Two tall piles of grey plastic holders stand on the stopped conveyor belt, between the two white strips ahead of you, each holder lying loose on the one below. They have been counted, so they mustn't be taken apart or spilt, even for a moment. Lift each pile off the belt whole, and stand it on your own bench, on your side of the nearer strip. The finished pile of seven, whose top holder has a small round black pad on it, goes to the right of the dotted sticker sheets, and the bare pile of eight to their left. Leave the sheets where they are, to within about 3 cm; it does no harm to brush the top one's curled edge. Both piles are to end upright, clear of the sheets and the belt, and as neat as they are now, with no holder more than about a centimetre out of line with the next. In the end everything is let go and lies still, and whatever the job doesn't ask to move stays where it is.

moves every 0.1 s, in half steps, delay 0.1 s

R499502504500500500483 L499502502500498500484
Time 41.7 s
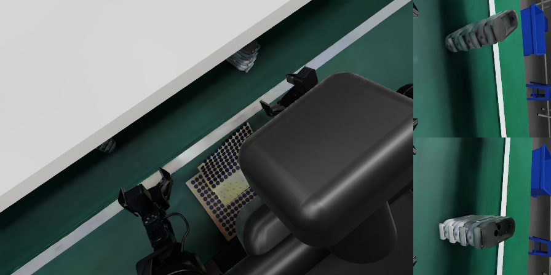C580 R545702324442559557571502570107e630640234 L452700262460556573588502547107e515642153

R500506510502498501483 L495502504500496500484
R501520534505496503487e527516553 L487512513502490501488e473514504
R502532554507494505500e531524575 L475518522504482501500e466526511
R502544579511488505500 L466528535504476501500
R500550592512488508500 L457534545506468502500
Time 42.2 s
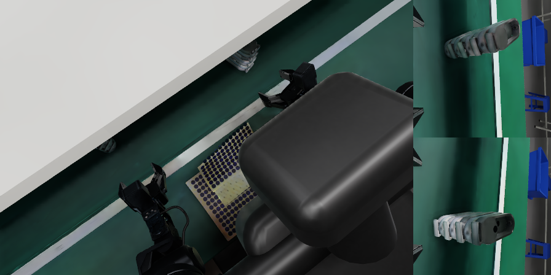C580 R545707332438555556568502573090e633643243 L448703264452555568583502556091e512646156

R503548587511492505500 L452536552508464503500e492560572
R501538576510494507500e493532570 L449538553509462504500e481558574
R500522549507496505500e501516552 L451536554507464505500
R502514526 L455538552506464502500
R497504508 L462528544506472502500e475536568
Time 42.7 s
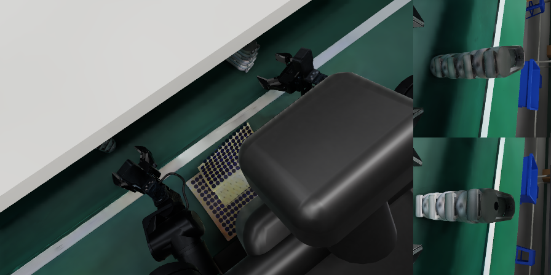C580 R546716348432547556563500577090e631651257 L435713275430550551559502580091e511659173

L471522536505478503500e461528546
L481512524502490504500
L494506515
L497502505e478504497
Le479502495
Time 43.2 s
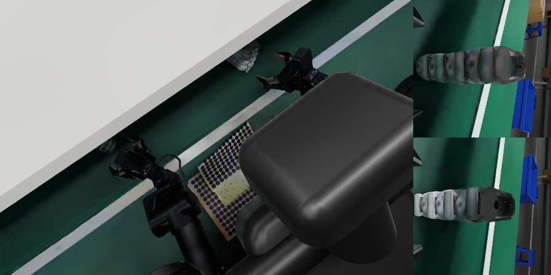C580 R545716349432547556563500578090e631651258 L429716280423547542548500588091e507664183

hold
hold
hold
hold
R495504504 L496504502500498500500
R491508506 L491508506
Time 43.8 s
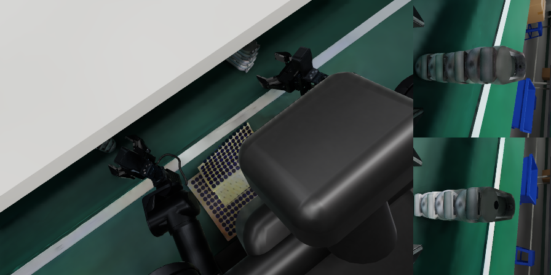C580 R545717349432547556563500578090e630652259 L429717281423547542548500588091e504664183

R476524517 L475524515500496500500e455510516
R461540529502504501500 L458538522e436514526
R453546536 L449544528
R451544537e456534547 L451544529
R464532531e469522545 L461534522
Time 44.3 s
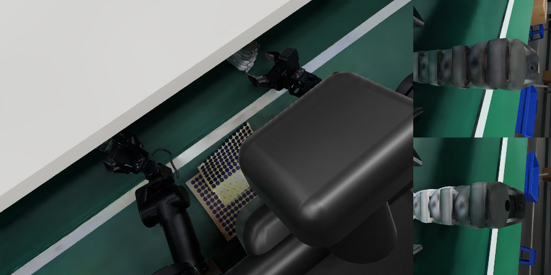C580 R538725354432547557564500576090e623658264 L421725285422547541547500589091e495667189

R465530529500500500486 L460530519500498500486e442504528
R467534531500500500486 L460532519500498500486e436502526
R469526525500500500490 L466524518498502503490
R479514517 L483514515
R485510511 L488512507
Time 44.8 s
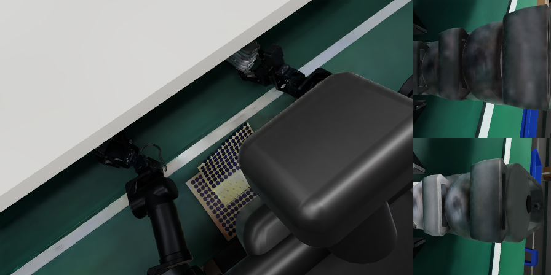C580 R531733361433547557564500577076e615662273 L413733289421547540546501589078e485668196

R494506505502500501460e500500517 L495506504500500500460e474496502
R497502501500500500460e507498512 L499502502500500500460e477496499
R500502500501500498460 L498498503502502501460
R500500500500500500460 L499500502500500500460
R500502500500500500460 L500500500500500500460
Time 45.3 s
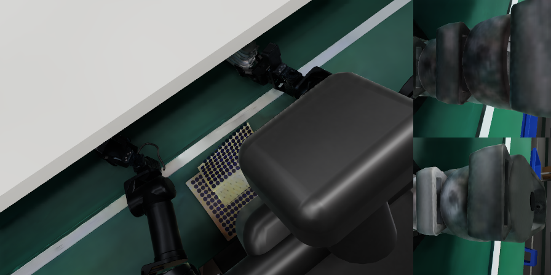C580 R529734362432547557564500576053e614663275 L411734290421547540546500589054e482668197

R500500500500500500460 L500500500500500500460
R500494500 L500494500
R500488500 L500488500
R500472500 L500470500
R501456503 L497454501e474492475
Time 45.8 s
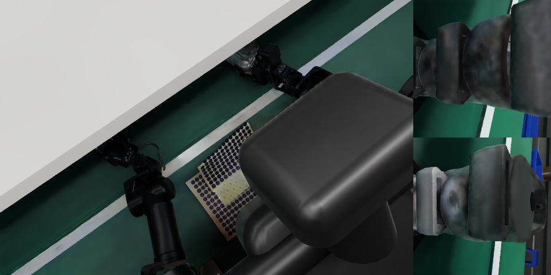C580 R529733361433548557564500577053e615662275 L412733290422548540546501589054e482667196

R499458504 L496458502e471490478
R501472503 L497472505
R501486503 L501486506
R501490503 L497492501
R501492503 L497496501
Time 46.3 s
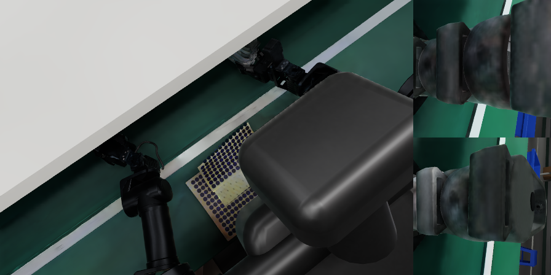C580 R529728361433547557564500577053e618661274 L412727290422548540546500589054e478666193

R499494502 L497494501
R498494503 L497494501
R498494503e507496507 L497494501
R498494503e507496507 L497496501
R499496502
hold
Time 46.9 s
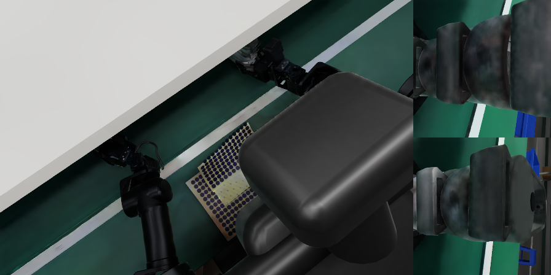C580 R530727362433547557565500576053e619661274 L412727290422547540546500589054e478666192

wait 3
R502498497 L502498497
R505498493 L506496492
R520498475 L521498469500504500490
R533496459 L533498448500508500490
R552502434 L552504421498512499490
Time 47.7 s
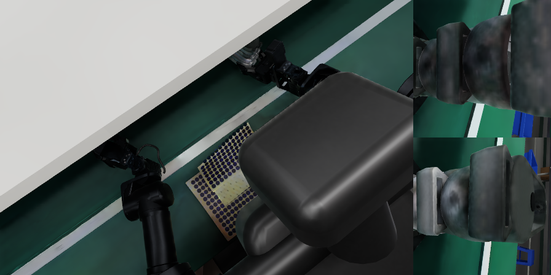C580 R531725359432546557564500577053e621659272 L414725286422546542547500588054e479665187

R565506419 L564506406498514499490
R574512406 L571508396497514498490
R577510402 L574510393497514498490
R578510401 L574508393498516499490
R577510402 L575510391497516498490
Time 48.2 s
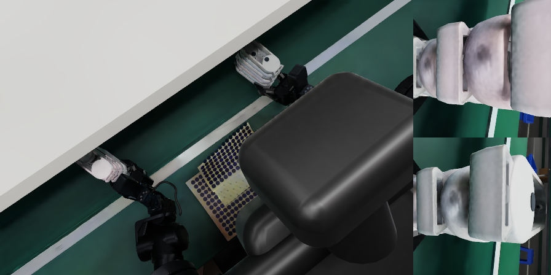C580 R546724340432545558564500577053e633650259 L429724264427546551557499582054e483655165

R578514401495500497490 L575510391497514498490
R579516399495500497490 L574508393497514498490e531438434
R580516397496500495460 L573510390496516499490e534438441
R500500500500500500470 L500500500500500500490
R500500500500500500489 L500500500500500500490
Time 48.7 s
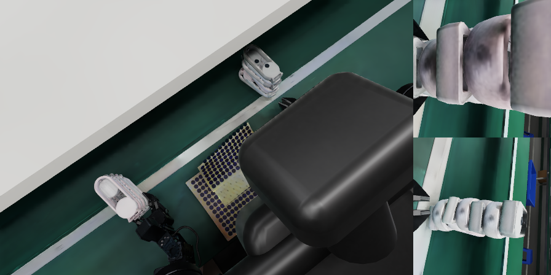C580 R561725319432545557564500577005e640638247 L445726241434547559567500574054e488641149

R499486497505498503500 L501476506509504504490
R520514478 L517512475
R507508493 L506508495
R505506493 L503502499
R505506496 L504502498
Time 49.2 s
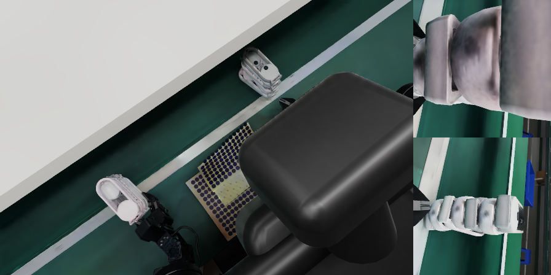C580 R561723320431543558564500577000e640638247 L444724242434545560567499574054e488641148

R505508496498500499540 L506502495
R504506498498500499540 L507502493
R501504498498502499540 L518502474498504499490
R501500498500500500540 L529502457498506499490
R501500498500500500540 L545506431494508498490
R501502498500500500532 L554504418494510498490
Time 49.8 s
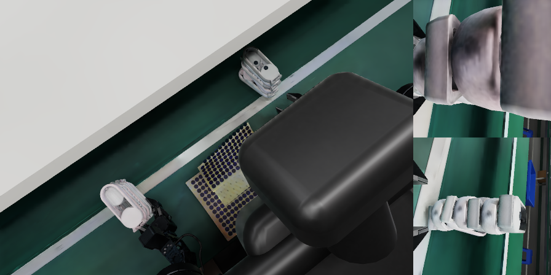C580 R561724319431544557564500577060e640638247 L449723236436545562569499572054e489638146

R499500502500502500516 L558506409494512498490
R498498503500502500505 L557506410495510497490
R492488509500506500500 L547512428495508497490
R485480514500510500500 L537516446494506498490e523484491
R479472520501516503500 L519522469e525504503
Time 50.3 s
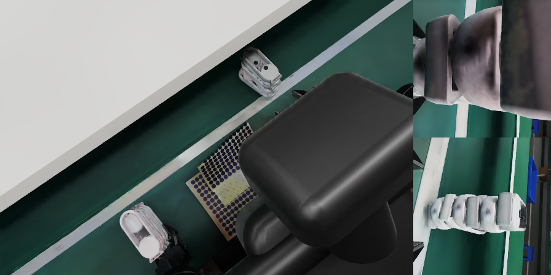C580 R560723321433545559566500575084e640638246 L461724218442547566576500566054e491629140

R479468524501518503500 L507530483
R478470521499516502500 L499530494
R480472518499514502500 L500530500
R488482511501508503500e504500508 L500524500
R494490505e509500516 L500516500
